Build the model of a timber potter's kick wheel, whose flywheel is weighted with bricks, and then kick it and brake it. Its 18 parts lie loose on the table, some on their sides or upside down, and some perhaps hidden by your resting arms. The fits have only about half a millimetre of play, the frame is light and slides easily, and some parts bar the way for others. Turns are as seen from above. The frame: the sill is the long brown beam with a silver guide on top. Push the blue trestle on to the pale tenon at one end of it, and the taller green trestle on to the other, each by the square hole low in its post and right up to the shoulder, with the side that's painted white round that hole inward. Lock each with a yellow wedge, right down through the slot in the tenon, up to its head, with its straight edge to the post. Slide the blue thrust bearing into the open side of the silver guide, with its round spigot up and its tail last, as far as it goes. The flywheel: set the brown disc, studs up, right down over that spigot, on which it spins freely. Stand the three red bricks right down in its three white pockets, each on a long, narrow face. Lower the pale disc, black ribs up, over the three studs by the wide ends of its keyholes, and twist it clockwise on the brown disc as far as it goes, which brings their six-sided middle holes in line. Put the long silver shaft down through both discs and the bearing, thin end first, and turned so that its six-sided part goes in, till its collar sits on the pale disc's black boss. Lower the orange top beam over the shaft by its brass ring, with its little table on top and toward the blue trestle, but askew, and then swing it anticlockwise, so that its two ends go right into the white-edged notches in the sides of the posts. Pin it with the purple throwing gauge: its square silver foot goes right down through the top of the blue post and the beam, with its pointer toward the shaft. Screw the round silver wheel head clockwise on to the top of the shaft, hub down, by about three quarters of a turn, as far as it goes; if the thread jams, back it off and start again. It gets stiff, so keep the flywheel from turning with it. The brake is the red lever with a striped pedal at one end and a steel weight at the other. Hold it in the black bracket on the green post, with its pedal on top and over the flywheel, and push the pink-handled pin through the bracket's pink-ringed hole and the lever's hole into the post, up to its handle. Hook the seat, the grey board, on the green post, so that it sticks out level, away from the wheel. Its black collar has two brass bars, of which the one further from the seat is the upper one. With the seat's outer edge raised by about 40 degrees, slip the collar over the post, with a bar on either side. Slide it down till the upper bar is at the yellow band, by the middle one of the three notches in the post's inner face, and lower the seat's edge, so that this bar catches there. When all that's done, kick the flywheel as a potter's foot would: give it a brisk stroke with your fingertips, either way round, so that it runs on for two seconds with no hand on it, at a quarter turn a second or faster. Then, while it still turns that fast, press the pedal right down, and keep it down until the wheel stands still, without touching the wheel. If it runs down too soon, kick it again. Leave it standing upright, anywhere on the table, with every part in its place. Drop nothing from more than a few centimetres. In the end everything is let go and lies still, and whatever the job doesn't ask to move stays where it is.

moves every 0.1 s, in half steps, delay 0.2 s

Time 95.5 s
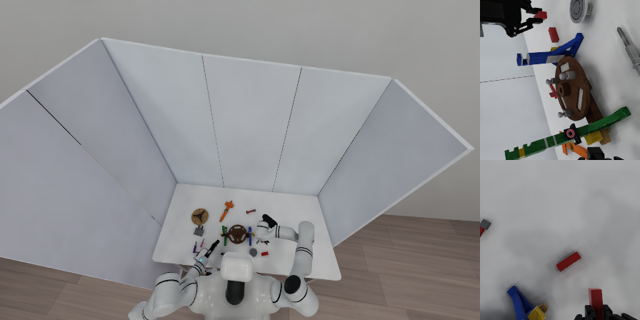C551 R528818337511599512574500433014e568723316 L457816337546539580467591475000e395747241

R449468494500484500490
R441470491500484500490
R444474491501484501490
R443486496501486499490
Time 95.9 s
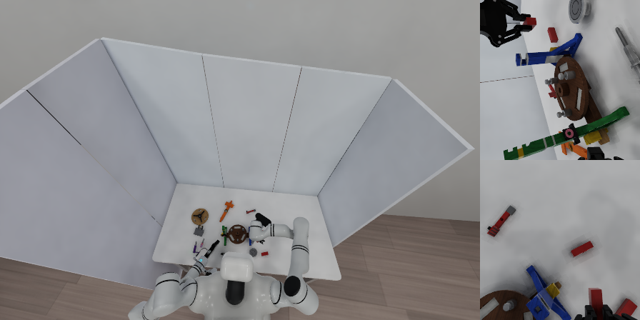C551 R519812335509599513580500440014e562720319 L457817337546539580467591474000e395747241

R433492503501486499490
R438494502500488500490
R450512512
R457524522
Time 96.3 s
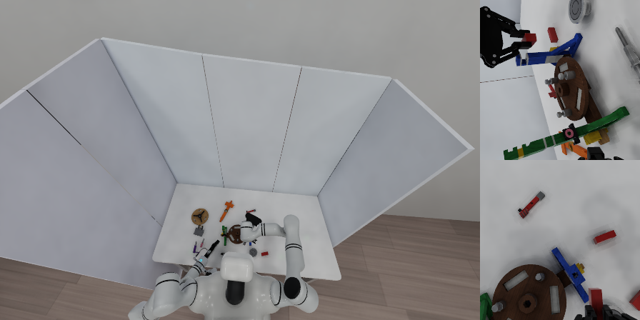C551 R507809335508599515586501448014e552719322 L457817337546539580467591474000e395747241

R460524519
R470516512
R481518510
R490520510
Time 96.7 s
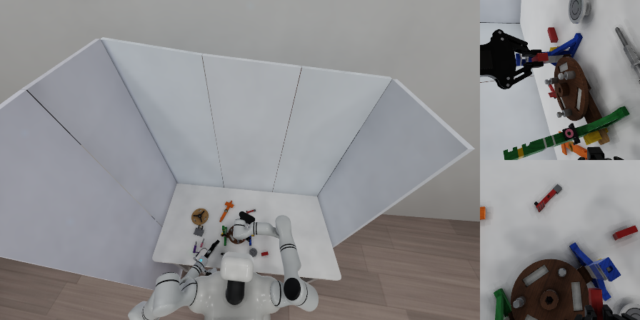C551 R498814339508599514586500449014e543721321 L457817337546539580467591474000e395747241

R494518506
R496516504
R496514504
R496514504
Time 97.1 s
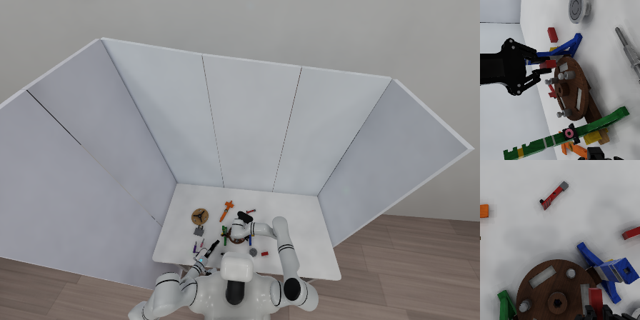C551 R497817341508599515586500449014e540723321 L457817337546539580467591474000e395747241

R494514503
R496512501
R499508501
R499504501
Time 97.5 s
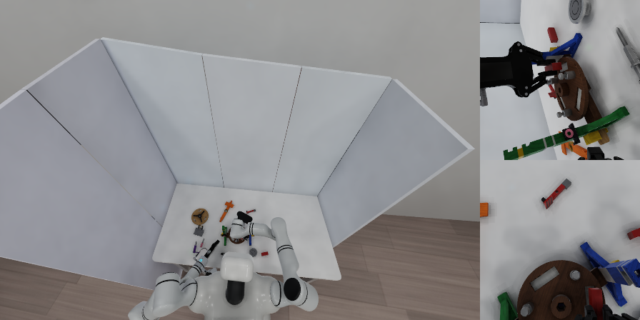C551 R496820342508599515586500449014e539724320 L457817337546539580467591474000e395747241

hold
hold
hold
hold
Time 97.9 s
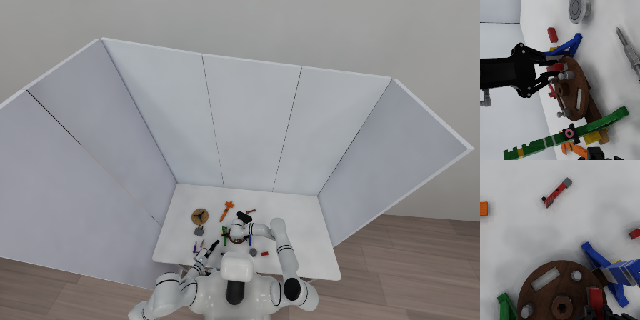C551 R496820342508599515586500449014e538724320 L457817337546539580467591474000e395747241

R501506501501494499490
R503512503501488499490
R503510500501490499490
R501510499
R499512499
R499508499
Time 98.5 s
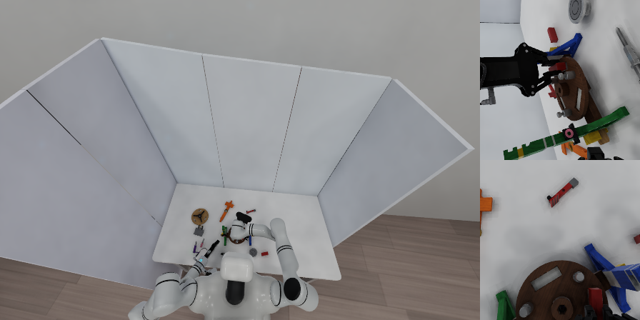C551 R496822343508598516589500455014e538725320 L457817337546539580467591474000e395747241

hold
hold
hold
R500502500500500500514
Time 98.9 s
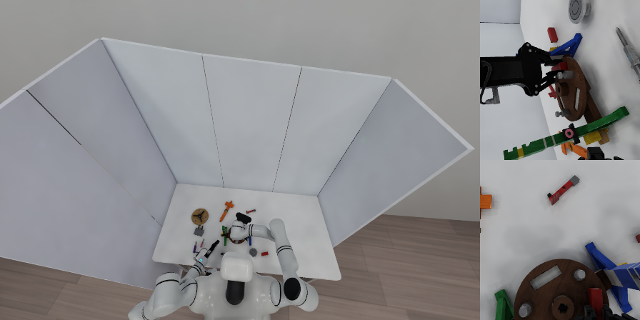C551 R496823343508598516589500455014e538726319 L457817337546539580467591474000e395747241

R500502500500500500509
R500500500499500501507
hold
hold
hold
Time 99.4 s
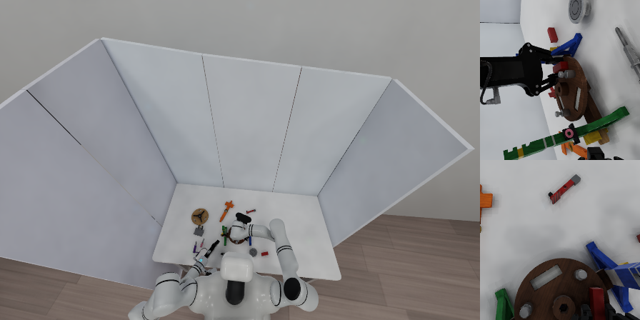C551 R496823343508598516589500455023e538725320 L457817337546539580467591474000e395747241

R499472496
R496444490
R497460497
R501488504
hold
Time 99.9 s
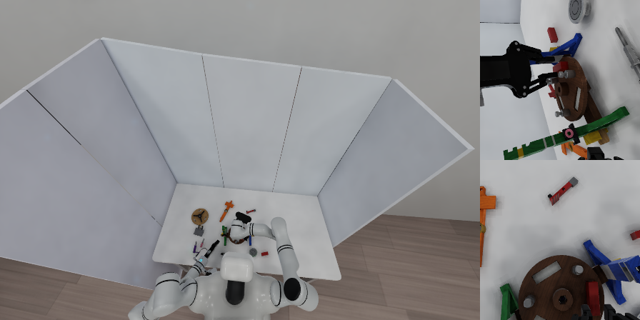C551 R495817341507599516589500455023e539723321 L457817337546539580467591474000e395747241

hold
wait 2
R527476490501496499535
R553452479500490500535
R571458484500488500523
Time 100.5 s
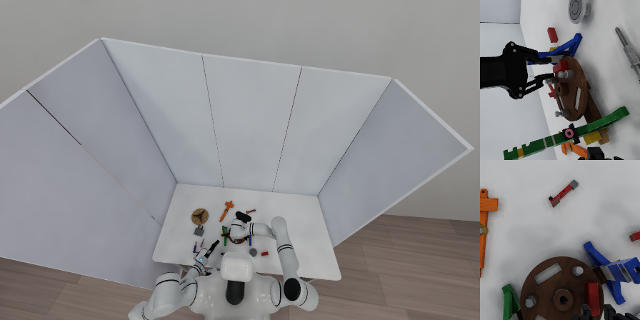C551 R496816341507598516590500456028e541722321 L457817337546539580467591474000e395747241

R574472492500490500506
R559482495500492500500
R559490504500492500500
R568496507500488500500
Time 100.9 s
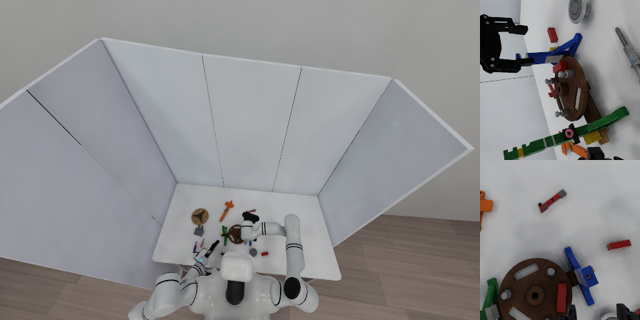C551 R509808337506598516594500465057e556717321 L457817337546539580467591474000e395747241

R559500506500492500500
R554510515500492500500
R555520525500490500500
R551520523500494500500
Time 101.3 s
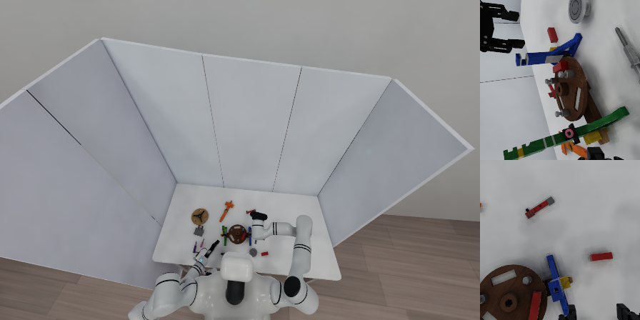C551 R521808339504599517596501474057e568715319 L457817337546539580467591474000e395747241

R541526530500496500500
R533532534501496501500
R531530532501496501500
R518518516
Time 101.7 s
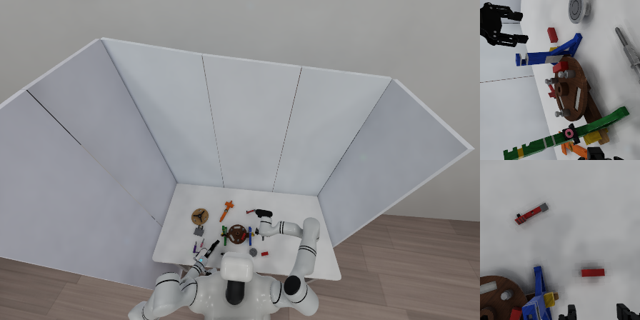C551 R529812345503598517598500478057e574715316 L457817337546539580467591474000e395747241

R510518513
R507522513
R504524510
R500520506
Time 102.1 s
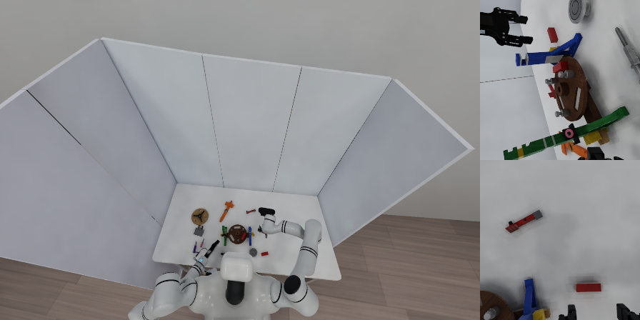C551 R533817350503598518598501480057e575717315 L457817337546539580467591474000e395747241

R500516506
R500514506
R501514504
R501514504
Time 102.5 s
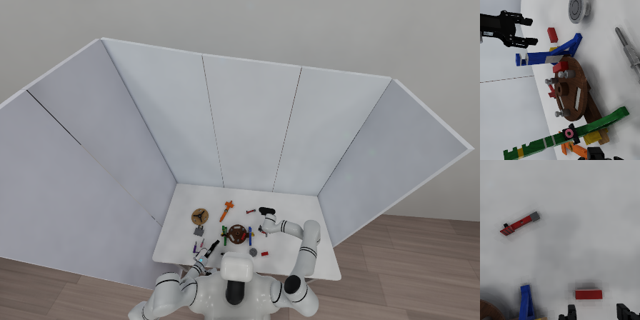C551 R534820352503598518598501480057e575719314 L457817337546539580467591474000e395747241

R501512504
R499508501
R497504497
R497502497
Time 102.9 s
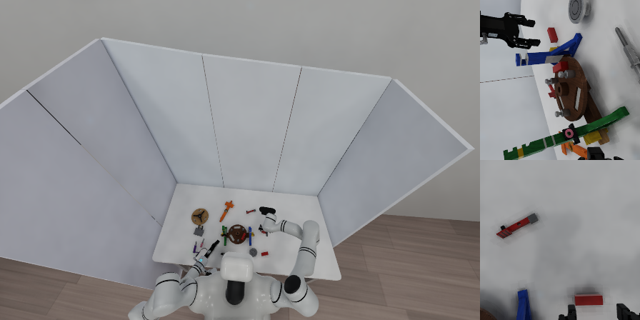C551 R535822353503598518598501480057e574720314 L457817337546539580467591474000e395747241

R497502497
R497502497
R497502497
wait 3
R500518503
R501530504
R503532503
R500524503
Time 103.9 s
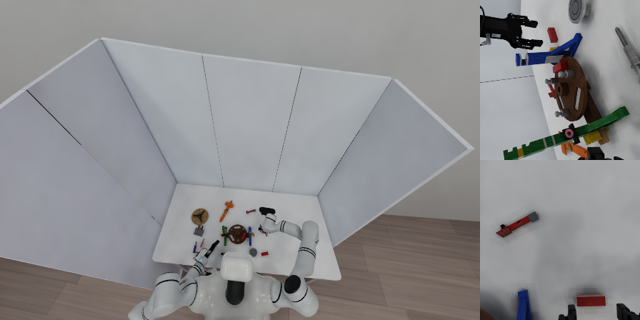C551 R535825353503598518598501480057e573721314 L457817337546539580467591474000e395747241

R499516501
R500512503
R501514504
R503514503
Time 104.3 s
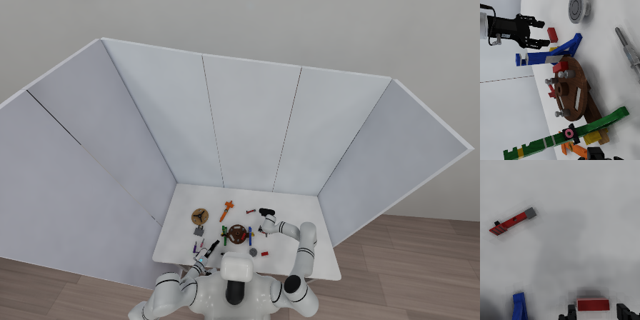C551 R534829354503598518598501480057e572724314 L457817337546539580467591474000e395747241

R500514503
R500514503
R501510501
R501504501499500499492
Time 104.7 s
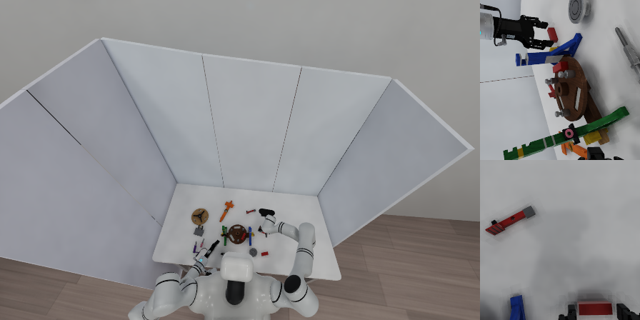C551 R535832354503598518598501480057e571725313 L457817337546539580467591474000e395747241

R501502501500500500492
R499500501500500500460
R500498503500500500460
R503498503500500500460
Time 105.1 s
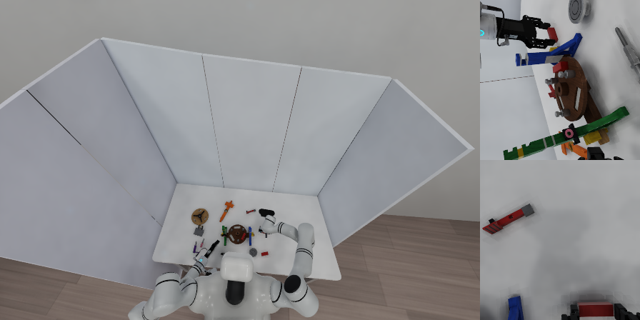C551 R534833354503598517598501480044e570726313 L457817337546539580467591474000e395747241

R501500501500500500460
R501500501500500500460
hold
hold
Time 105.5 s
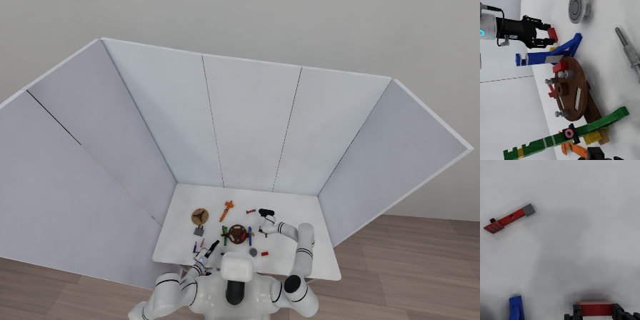C551 R535833354503599517598501480044e571725314 L457817337546539580467591474000e395747241

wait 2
R497466500
R494432500500498500490
R472418514501492501490
R456420521503488503490
R439440523503488503490
R439460523501490501490
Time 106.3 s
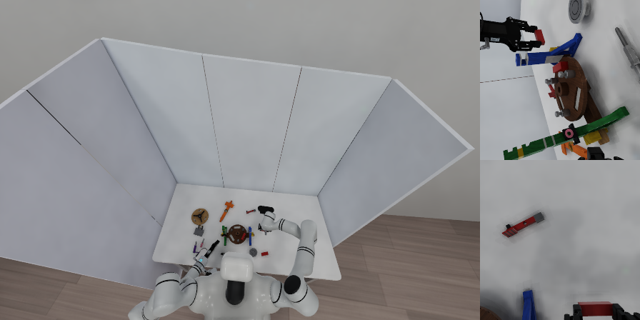C551 R529819355501599517599502485044e570719316 L457817337546539580467591474000e395747241

R443474516501492501490
R435482513500492503490
R432486516500490503490
R432488513501490501490
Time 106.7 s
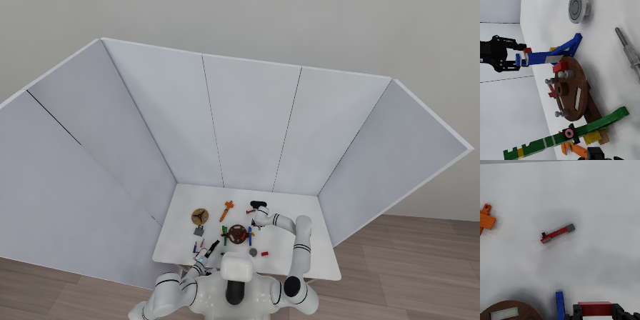C551 R519812360499598518599503490044e563715320 L457817337546539580467591474000e395747241

R432494510501492501490
R426498510500490503490
R429498508500490503490
R429504499503490503490
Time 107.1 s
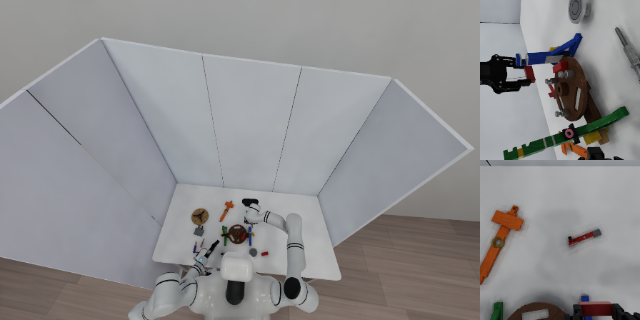C551 R506811364497598519600504496044e552716322 L457817337546539580467591474000e395747241

R434508492503490503490
R444510491500492503490
R458508494500494500490
R468512490501494501490
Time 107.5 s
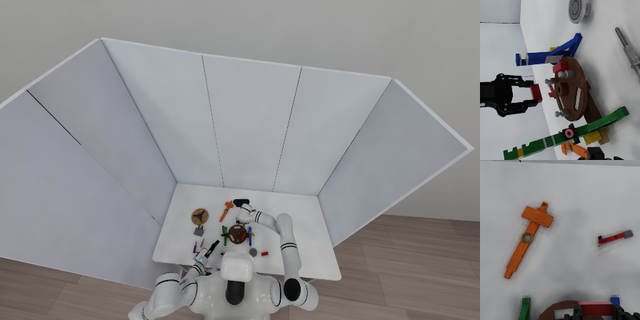C551 R494812363494598519600505502044e543717323 L457817337546539580467591474000e395747241

R476516487501494501490
R487518487
R490516490499498501490
R492514491
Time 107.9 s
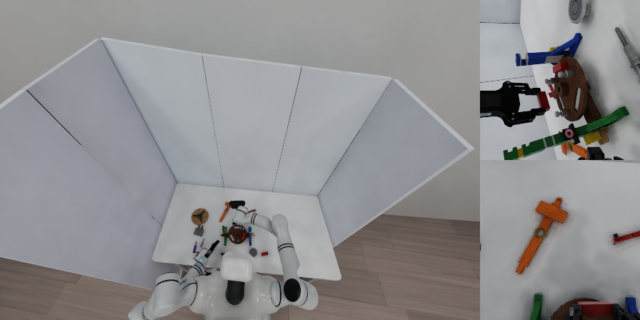C551 R489815362493598520600506504044e539718322 L457817337546539580467591474000e395747241

R492512491500498500490
R490512490
R490512490501496501490
R493508493
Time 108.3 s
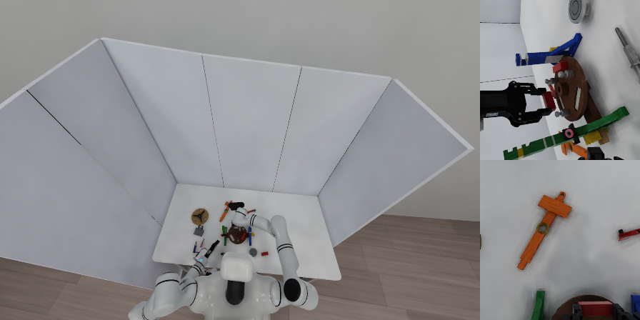C551 R488817360493598520600506506044e538720322 L457817337546539580467591474000e395747241

R497504494
R499502499
hold
hold
